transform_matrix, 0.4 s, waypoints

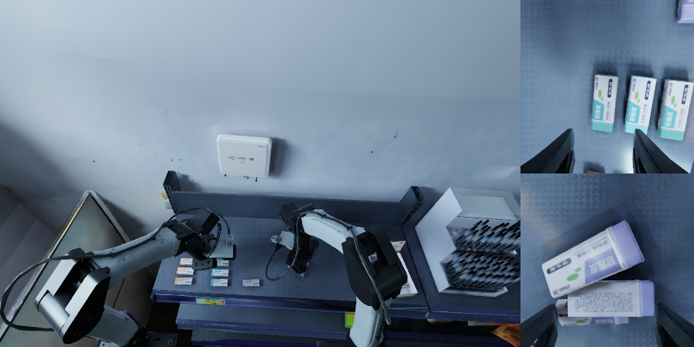R 264 -173 24, -10 -12 -99, 87 -49 -3, 72. L 245 124 58, 15 -27 -95, -98 -13 -12, 44. Camera -110 -20 887, 67 1 -75, 4 -100 3
right matrix: 0.481 0.871 -0.099 0.264 0.863 -0.490 -0.123 -0.173 -0.156 -0.026 -0.987 0.024; gripper: 0.072
left matrix: 0.090 -0.984 0.153 0.245 -0.954 -0.129 -0.271 0.124 0.287 -0.121 -0.950 0.058; gripper: 0.044

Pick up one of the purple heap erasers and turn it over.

right matrix: 0.475 0.876 -0.083 0.269 0.870 -0.482 -0.105 -0.169 -0.132 -0.022 -0.991 0.023; gripper: 0.071
left matrix: 0.055 -0.970 0.236 0.213 -0.348 -0.240 -0.906 0.100 0.936 -0.033 -0.351 0.130; gripper: 0.056
